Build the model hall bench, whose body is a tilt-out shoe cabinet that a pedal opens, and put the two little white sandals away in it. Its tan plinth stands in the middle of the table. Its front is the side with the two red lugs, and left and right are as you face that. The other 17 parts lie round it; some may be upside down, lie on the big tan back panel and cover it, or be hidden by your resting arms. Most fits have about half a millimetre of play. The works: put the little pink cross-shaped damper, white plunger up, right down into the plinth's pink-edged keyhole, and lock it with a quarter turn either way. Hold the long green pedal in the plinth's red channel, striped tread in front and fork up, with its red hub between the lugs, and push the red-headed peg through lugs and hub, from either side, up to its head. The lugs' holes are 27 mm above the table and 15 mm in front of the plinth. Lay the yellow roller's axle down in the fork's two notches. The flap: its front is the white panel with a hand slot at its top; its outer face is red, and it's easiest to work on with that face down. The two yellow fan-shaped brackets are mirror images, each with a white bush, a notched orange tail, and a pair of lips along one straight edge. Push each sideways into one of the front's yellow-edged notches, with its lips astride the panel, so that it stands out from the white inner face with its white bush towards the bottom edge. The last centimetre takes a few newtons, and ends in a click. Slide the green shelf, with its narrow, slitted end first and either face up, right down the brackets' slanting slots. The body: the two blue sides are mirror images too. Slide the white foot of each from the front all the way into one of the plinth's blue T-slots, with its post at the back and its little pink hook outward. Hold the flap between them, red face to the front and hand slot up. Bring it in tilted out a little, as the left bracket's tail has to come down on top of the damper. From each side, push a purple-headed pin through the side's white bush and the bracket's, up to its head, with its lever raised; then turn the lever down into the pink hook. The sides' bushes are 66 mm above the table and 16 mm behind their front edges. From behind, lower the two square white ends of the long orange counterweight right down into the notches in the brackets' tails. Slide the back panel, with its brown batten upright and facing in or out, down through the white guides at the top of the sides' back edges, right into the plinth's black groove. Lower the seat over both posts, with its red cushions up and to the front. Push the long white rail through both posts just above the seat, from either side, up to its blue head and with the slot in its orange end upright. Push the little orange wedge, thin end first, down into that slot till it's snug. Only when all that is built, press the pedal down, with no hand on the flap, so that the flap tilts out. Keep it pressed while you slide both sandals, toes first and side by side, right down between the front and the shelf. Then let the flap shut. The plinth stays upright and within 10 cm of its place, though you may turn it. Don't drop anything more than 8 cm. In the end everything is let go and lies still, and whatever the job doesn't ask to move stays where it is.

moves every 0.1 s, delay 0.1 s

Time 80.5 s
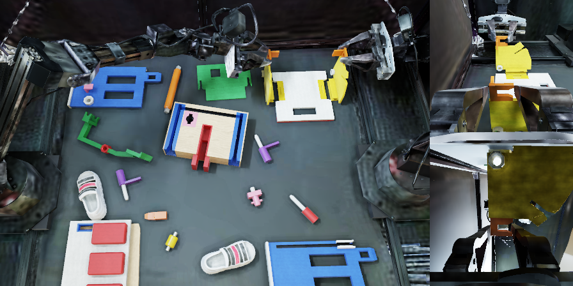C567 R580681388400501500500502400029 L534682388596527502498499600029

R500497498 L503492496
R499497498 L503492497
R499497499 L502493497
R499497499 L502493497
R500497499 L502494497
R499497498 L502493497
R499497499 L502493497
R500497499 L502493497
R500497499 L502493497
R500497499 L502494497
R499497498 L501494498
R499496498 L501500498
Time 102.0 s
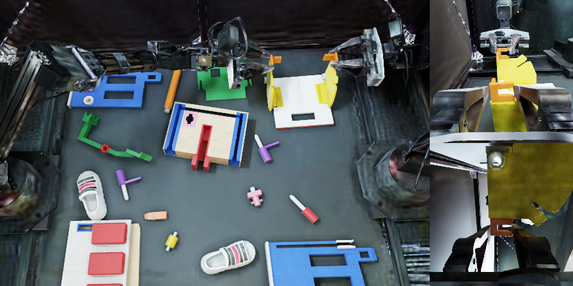C567 R573680384400501504496501400029 L536683384599511504497497600028

hold
R498502499 L501499498
R497503499499499500490
R495503498
R494502497
R493501497
R491501496
R491501496500498500490
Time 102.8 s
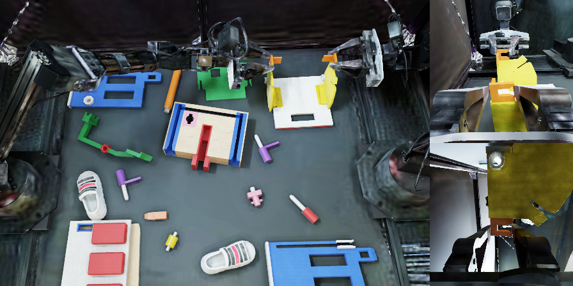C567 R572681383400501504496500400029 L536683384599511503497496600028

R491501496
R492500497
R493500498
R495499499501498500490
R497497500
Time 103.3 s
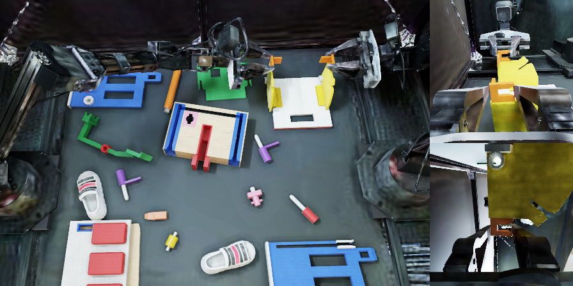C567 R571681383400500503497500400029 L536683383599511503497496600028

R497497500
R497497500
R497497500 L499500502
R498498501 L500500501
R497497500
R497498500
R497498500
R497497500 L499500502
R497498500
R497497500 L500499503
R497498500 L499500502
R497498501 L499500502
R497498501 L499501502
R497497500
R497498500 L500499502
R497498500
R497497500 L500499502
R497497500 L499500502
R497497500
R497498501
R497498500 L499500502
R497498500
R498498501 L499500502
R497498500 L499500502
R497498500 L499500502
R497498500 L498501503500499500490
R498498501 L498500504
R497498500 L499501501
R498498501 L500501498501499499490
R498498501 L500502497
R498497501 L500501495502500500490
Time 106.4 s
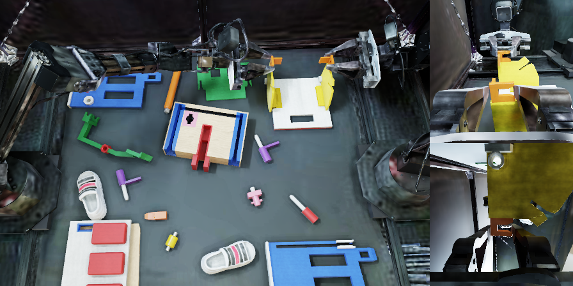C567 R570681382400500502498500400029 L536683383599510504496496600028

R498498501 L500503494
R498498501 L500504494502500500490
R499498501 L500505494
R499498501 L500505495
R500498502 L500506494501500501490
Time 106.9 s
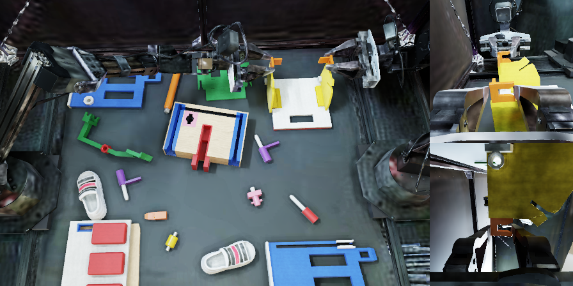C567 R570681382400500502498500400029 L536683383599509505495494600028

R501499502 L500505495
R501499502 L499507497
L499506498
L499506497
L499506497
L499506497
L499505497
L500505497
L499506497
L499506497
L500505497
L499506497
L500505497
L500507496
L499506497
L499505497
L499506497
L499506497
L500505497
L500506498
L500505497
L500505497
L500505497
L499505498
L500505497
L500505498
L500505498
R498500500501500500490 L500505498
R495501499 L500505498
R493501498 L500504498
R492502496 L500506497
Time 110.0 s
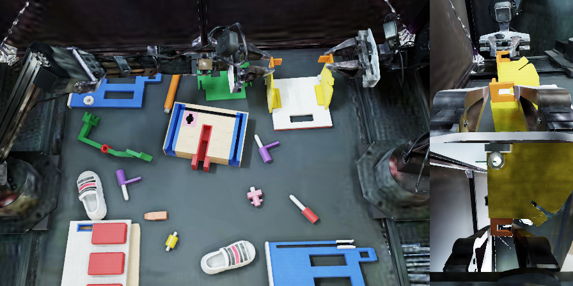C567 R570680383400500502498501400029 L536683382599508506495493600028

R491501496 L500504498
R492501497 L500505498
R493500497 L500504498
R493500496 L500504499
R496500497 L500505498
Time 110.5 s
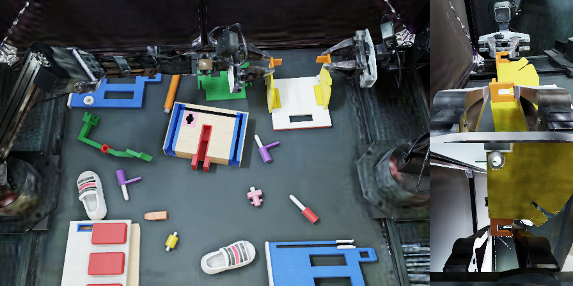C567 R568680383400501502498501400029 L536683382599508506495492600028

R498500499 L500505498
R498501499 L500504498
R498500499 L500505498
R498501498 L500504498
R498501498 L500504498
R498501499 L500504499
R498500499 L500505499
R498501498 L500504498
R498500498 L500504499
R498500498 L500504498
R498501498 L500504498
R498501498 L500504499
R498501498 L500504499
R498501499 L500504498
R498501499 L500504498
R498501499 L500505499
R498501498 L500504499
R498500498 L500504499
R498500499 L500504498
R498501498 L500503499
R498501498 L500504498
R498501498 L500505499
R498500498 L500505498
R498501498 L500503500
R498500498 L500503499
R498501498 L500504499
R495502497 L500504499
R493503496499499500490 L500503498
R493503496 L500504498
R492503496 L500505498
R491503496 L500503500
R492503496 L500504499
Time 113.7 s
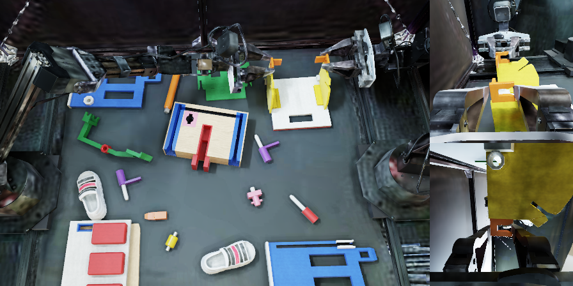C567 R567680383400501502498502400028 L536683382599508506495492600028

R492503496 L500505499
R495502497 L500504500
R497501498500500499490 L500503498
R497501497 L500503499
R497501497 L500504499
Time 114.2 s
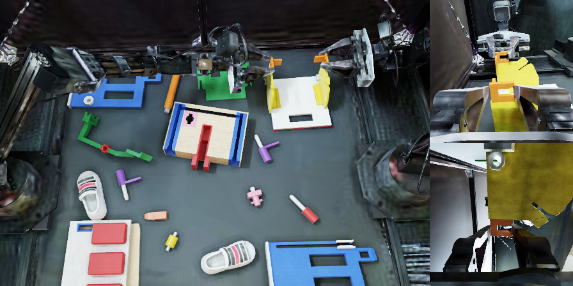C567 R567680383400500502498502400028 L536683382599508506495492600028

R498502497 L500503499
R497502497 L500504498
R498502498 L500504499
R498502498 L499505500
R498502497 L500504499
R497502498 L500504500
R497502497 L500504500
R497502497 L500504499
R497502498 L500504500
R498502498 L500504499
R497502497 L500504499
R497502497 L500503500
R497502497 L500505499
R497502497 L500504500
R498502497 L500504500
R498502497 L500504500
R497502497 L500504500
R497502497 L500504499
R497502497 L500503500
R498502498 L500503499
R498502498 L500503500
R497502497 L500504499
R497502497 L500503499
R499500498500499500520 L500504499500500500521
R500499499500499500520 L500503498500500499521
R500499498500499500517 L499503499500500499517
L499499504
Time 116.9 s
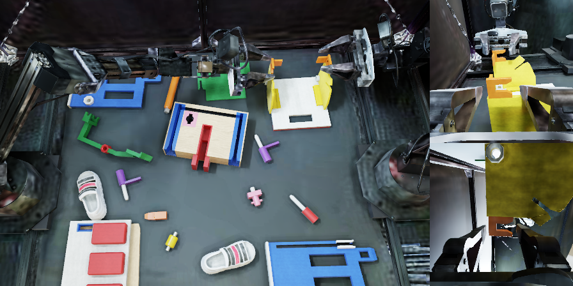C567 R566680383400500502498502400046 L536685380599509505496492600046

L498498507
L498497508
L498498508
L498497508
L498497508
L498498508
L498497508
L498498508
L498497508
L498498508
L499497507
L498499508
L498497508
L498498509
L498498508
L498497509
L498497508
L498498508
L498499508
L498498508
L498498508
L499498507
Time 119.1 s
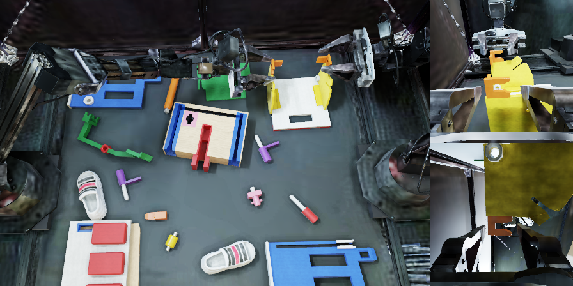C567 R566680382400501501499502400047 L536685379600509504496492600047

L499498506
L499498506
L499496505
L499496506
R502501500 L499497508
R504502500 L499495510
R512502500 L499494513
R520501501 L499493515
R520502502 L494493514
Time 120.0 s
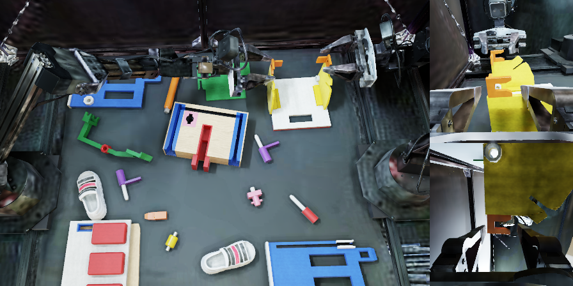C567 R568679382400501501499502400047 L536685380600509504497492600047

R517502501 L491490512
R509502499 L486491509
R504503499 L484490506
R502502500 L483490507
R501501500 L486486507
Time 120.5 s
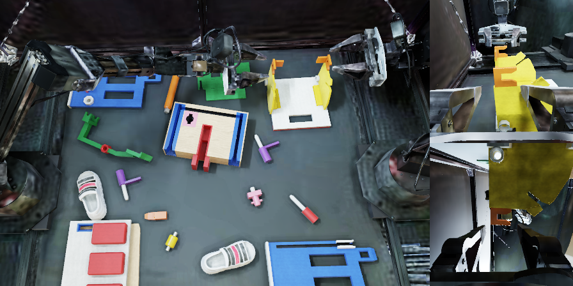C567 R573679382400501501499503400047 L532686382599510504497493600047

L489482506
R501502500 L489483506
L489483506
R501502500 L491484507
R501502500 L495484505
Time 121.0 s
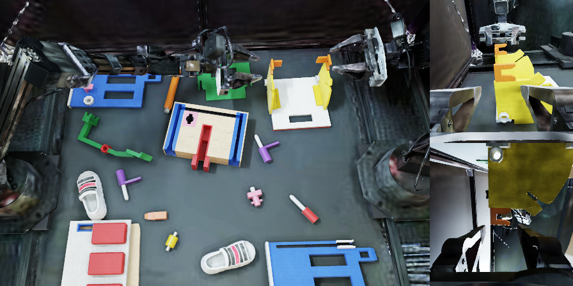C567 R573679382400501501499502400047 L528686382599510504497493600047

L498485504
L500486503
L500485503
R501502500 L500486503
L500486503
L500486503
L500484503
L499486504
L499486504
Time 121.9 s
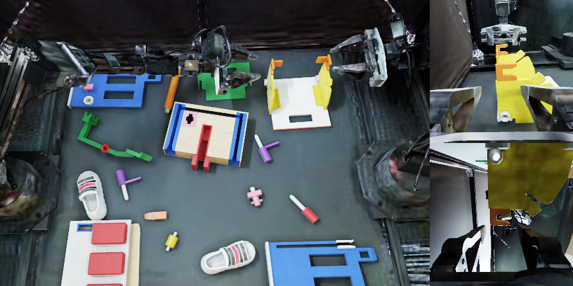C567 R574679382400501501499502400047 L527686382599510504496493600047

L500486503
L499486504
L500486502
L500486503
L499487504
L500486503
L500486503
L499486504
L500486503
L499486504
L500486503
L500487503
L500486503
L500486502
L500486502
L500489503
L500490502
L499491503
R502505498499501499460 L500487499502497500460
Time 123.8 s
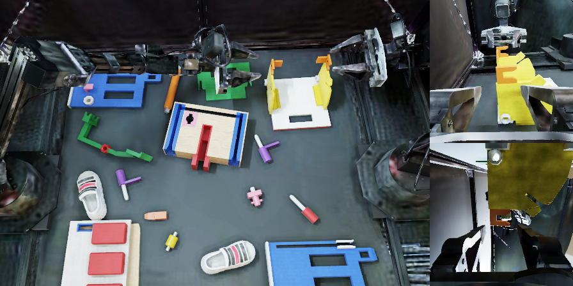C567 R574679382400501501499502400047 L527685382599509505496493600047

R502512495498502498460 L501481496504494501460
R507524489496503494467 L499481493507487506467
R510533484494503491486 L499487487508482511486
R512543479494502489500 L497502483506482518500
R510547475494499487500 L495512483504482523500
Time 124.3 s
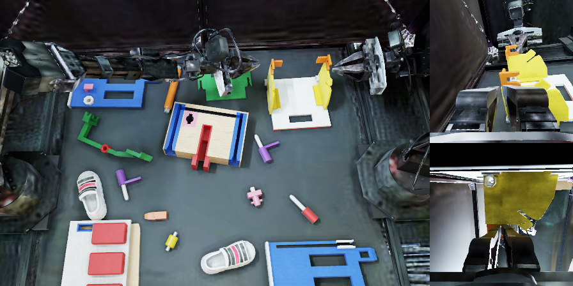C567 R577688380401509505495499400000 L526682381596518523481481596000

R503543477497495487500 L496518485500486525500
R496537481500491488500 L498520485496490524500
R492524485501490492500 L501522487491495522500
R491515488501491494500 L503523488487499519500
R494505493501495498500 L505521493487502515500
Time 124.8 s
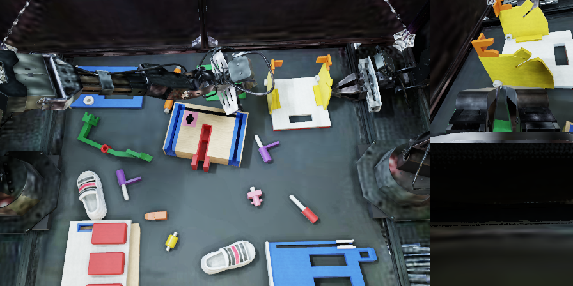C567 R578704373404526497502498400000 L525693374577553535476474593000

R498502496 L505517495489504509500
R499499497 L507516498486504506500
R499499497 L508517500484506504500
R499498498 L510517502483508502500
R499498498 L508511503486506500500
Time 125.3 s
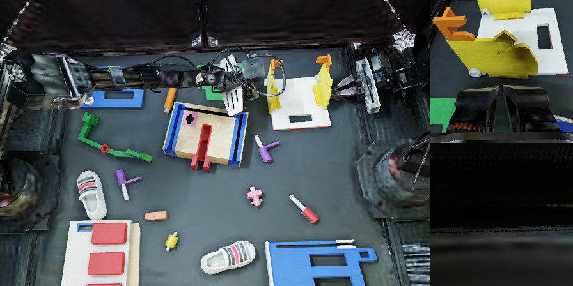C567 R577705372404528495505499400000 L527700370571568519487486598000

R499498498 L507506503490504499500
R499498498 L505502501495502499500
R499498498 L503502499497501499500
R499498498 L502501500
R499498499 L502499502
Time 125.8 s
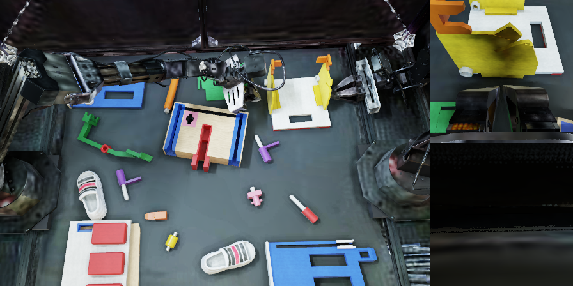C567 R577705372404528495505498400000 L529704369572570504494500600000

R499498498 L501501502
R499498499 L502499502
L501500503
R499498498 L501500503
L501501503
L502499503
L502500502
R499498499 L501500503
L502499503
L502499503
L501500503
L502499503
L501500503
L501501503
L501500503
L502500502
L502499503
L502499504
L502499503
L501500503
L502500503
L502499503
L502498503
L505501501
L506503500500501500500
L509503499
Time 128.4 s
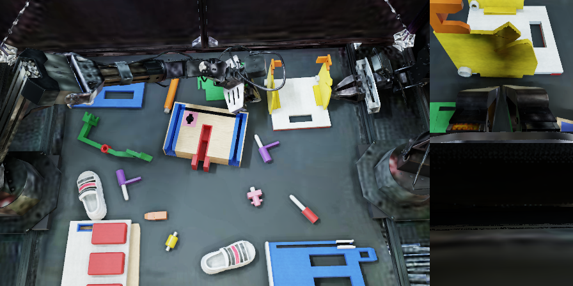C567 R577704372404527494505499400000 L529705369571570504494500600000

L508502499
L507500500
L504499500
L502496501
L501497502
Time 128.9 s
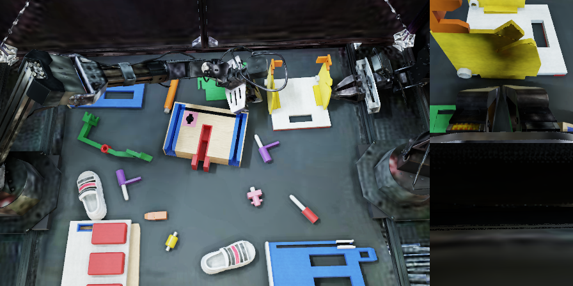C567 R577704372404527494505499400000 L530706370571570504495500600000

L502497501
L502497500
L501497501
L501498500
L501498501
L501498502
L502497501
L501498502
L501498501
L501497502
L501498501
L502498501
L501497501
L501497502
L501497502
L501498501
L502498501
L501498501
L501498501
L502498501
L501498502
L501497502
L501498501
L501497502
R496501498 L506497500
R491501496 L510499498
R487501496 L515498498
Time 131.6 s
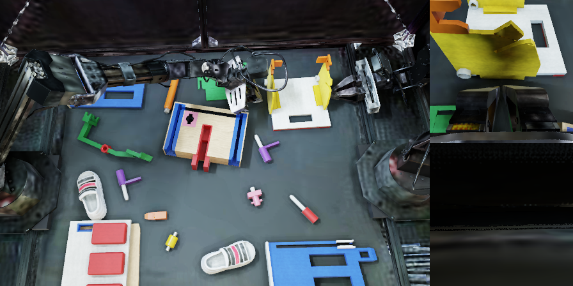C567 R577704371404527495505499400000 L530706370571570504495500600000

R486501497 L516497498
R490500499 L512498498
R494500500 L512498498
R496500501 L512497499
R497499501 L509498500
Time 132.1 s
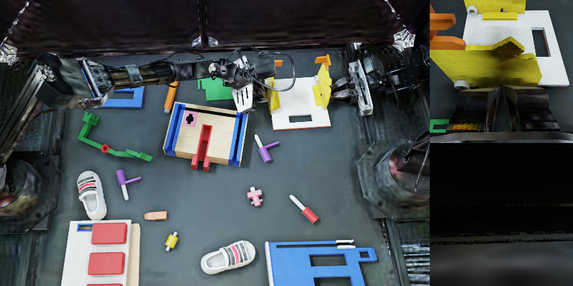C567 R572705370404527494506498400000 L534706370571570504495500600000

R499499502 L508498499
R501499504 L508497499
R501499504 L506496500
R501499503 L503495501
R501499503 L502495502
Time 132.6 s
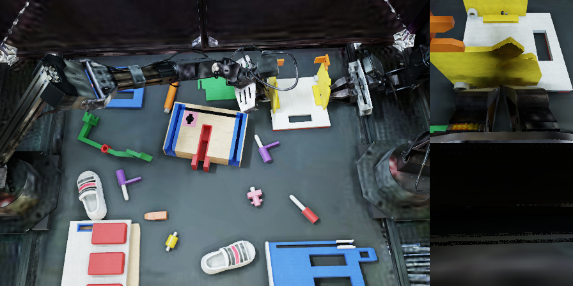C567 R572705370404527494505498400000 L536706370571570504495500600000

R501499503 L502496501
R501499503 L503495501
R501499504 L503495502
R501499503 L503495501
R501499503 L503496501
R501499502 L503496501
R501499503 L503496501
R501500502 L502496502
L503496501
L502498500
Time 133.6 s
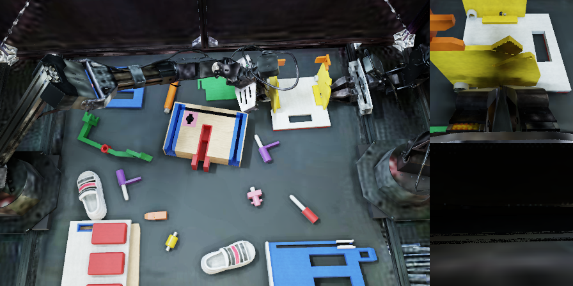C567 R572705371404527494506498400000 L536705370571570503495500600000

L501498502
L502497500
L501498501
L502498501
L502498501
hold
L501498501
L501498501
L502499499
L501498502
L502498501
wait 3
R497500498 L504500498
R494501496 L506500498
R494501496 L506500498
R492500495 L508499496
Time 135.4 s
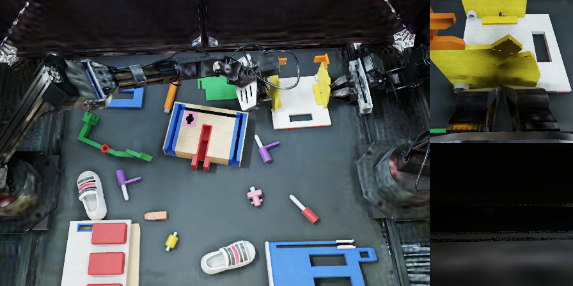C567 R572705372404527496504499400000 L537705371571570504495500600000

R491501494 L508500495
R492500495 L505499496
R493500495 L503499497
R493500495500497500500 L503498496
R493500494500497500500 L503499496
R492500494500497500500 L504498495
R492500494500497500500 L503498496
R492500494500496500500 L504498495
R492500494500496500500 L503499496
R493500494500497500500 L504498495
R492500494500497500500 L504499495
R492500495500497500500 L504498495
R495501494500496500500 L502499493
R497502492499495500500 L499499491
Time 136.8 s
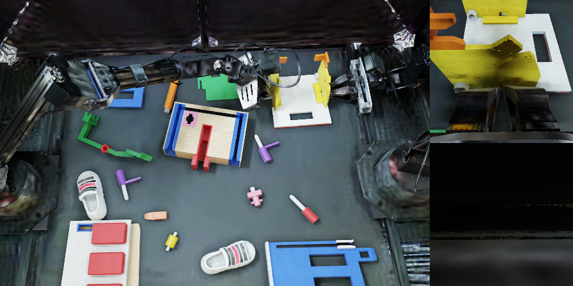C567 R573705373404527498502499400000 L537705372571570504494500600000

R505499495500496500500 L491499494
R512496497 L484498497500499499500
R512485498499500500500 L481491498
R510474498 L482483499
R504474497 L488471501
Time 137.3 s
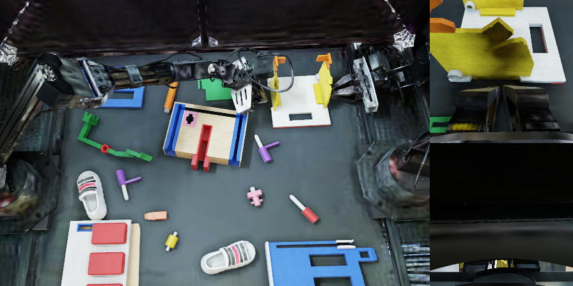C567 R575703371404527494506498400000 L534707370571570504495500600000

R501478496 L492462504
R500487498 L495463504
R501494501 L496470504
R501498501 L497480503
L497487502
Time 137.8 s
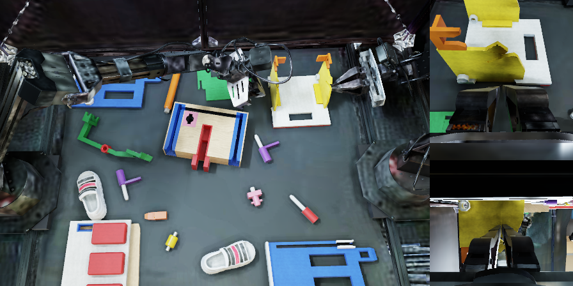C567 R576695371404527494506499400000 L531698369571570503494501600000

L498490502
L497491503
L496494501
L496493502
L497493501
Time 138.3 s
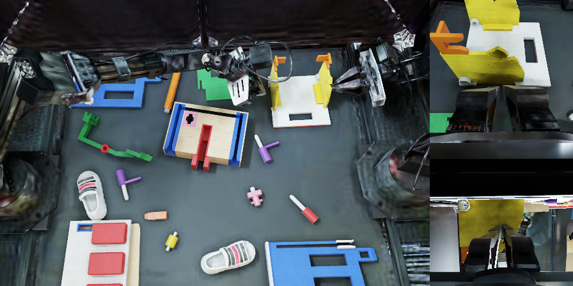C567 R576695371404527494505498400000 L531696369572570504494501600000

L497493501
L496494502
L496494502
L497493502
L497493501
L497493501
L496494501
L496494501
L497493501
L497493501
L496494502
L496493502
L496492502
L497493501
L497493501
L497493501
L497493501
L497493502
L497495501
L497498502
L497500502
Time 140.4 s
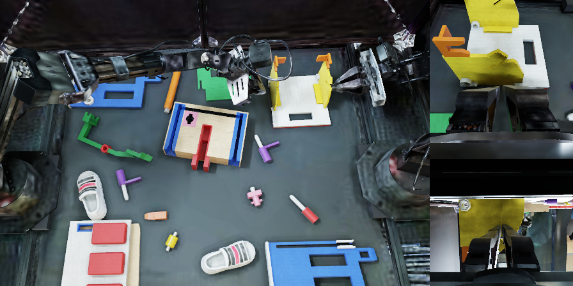C567 R576695371404527494505498400000 L531695369572569504494500600000

L498498502
R501497496502499498538 L489500498500502503500
R502494492503498497538 L480501494500503505500
R504483487507496493528 L464496483500506509500
R505475483510494490508 L453491472501509511500
R500469485517489486500 L441484465502511513500
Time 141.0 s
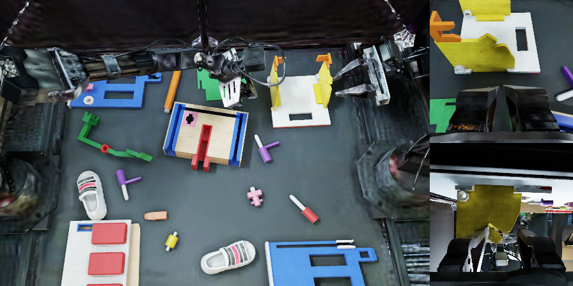C567 R577690369406533493509505401037 L523694365567574500499500600000

R495467488521484484500 L434484461502513514500
R485468490523478484500 L431485458503514515500
R477469493523473484500 L430487457503514515500
R468474499522469484500 L429488457504515514500
R462476504520467485500 L428489457504515514500
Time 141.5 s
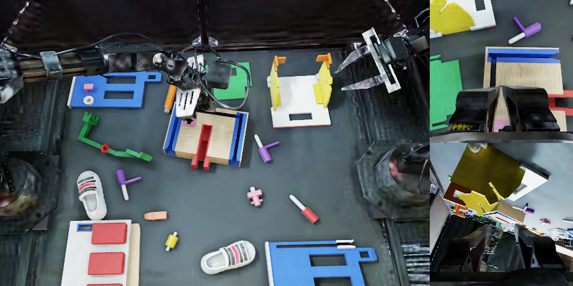C567 R573676365420557482541532415037 L495684349551586493517497598000

R454483509517466486500 L428490457505515514500
R449488514516467486500 L428491457506516514500
R442495518516469485500 L428492458507516512500
R438500522516470485500 L428492459508517511500
R434507525516474486500 L430494461509518509500
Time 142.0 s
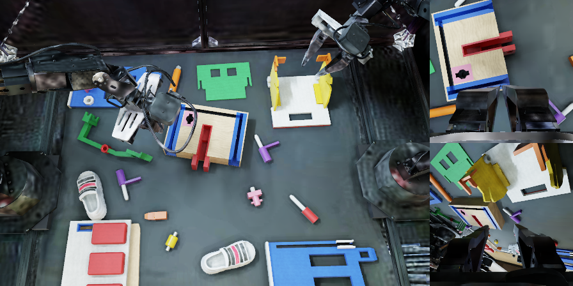C567 R552669368449579466583535457037 L465675331535593493540492591000

R433513526516477486500 L431494463509518508500
R434522530517481486500 L435496464510519506500
R434528531517483486500 L438497467510520504500
R436537533518486486500 L446500472509519501500
R439543534519489486500 L454502478509517500500
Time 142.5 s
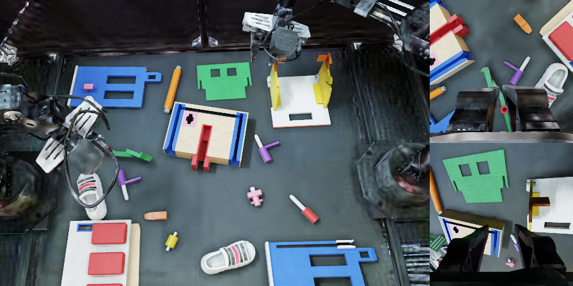C567 R524677379479595475598520493037 L438667314532595499564479574000

R447549532518492487500 L467506486507513501500
R454551530517493488500 L479509491504509503500
R467540523513495491500 L491508497502503504500
R478527517510497494500 L499505499501500503500
R489508512506499498500 L501507500500500504500
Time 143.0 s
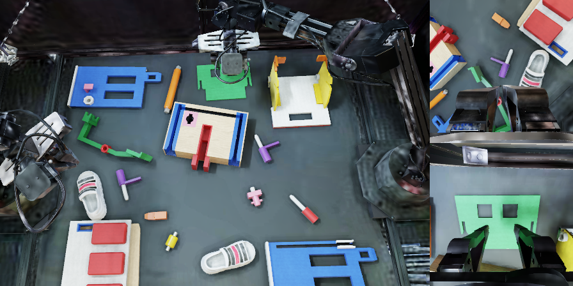C567 R506697390499600495600502505037 L427664308538593501573470561000

R496497509504500500500 L501508499500500505500
R498493506503500501500 L501509500500500505500
R497495504 L501509500500500505500
R496495503 L501509500500500505500
R496494503 L501508500500500505500
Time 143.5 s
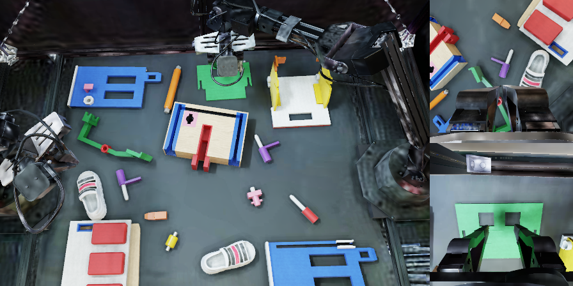C567 R505699393502600499600498506037 L427664308538592502573469561000

R497495503 L501509500500500505500
R496495503 L501509500500500505500
R497496502 L501509500500500505500
R496496502 L501508500500500505500
R497496501 L501509500500500505500
R497496502 L501509500500500505500
R497496502 L501509500500500505500
R498496502 L501509500500500505500
R498496502 L501508500500500505500
R498497502 L501509500500500505500
R497496501 L501508500500500505500
R498496502 L501509500500500505500
R497496502 L501509500500500505500
R497496502 L501509501500500505500
R497496501 L501509500500500505500
R497496502 L501509501500499505500
R497496502 L501509501500499505500
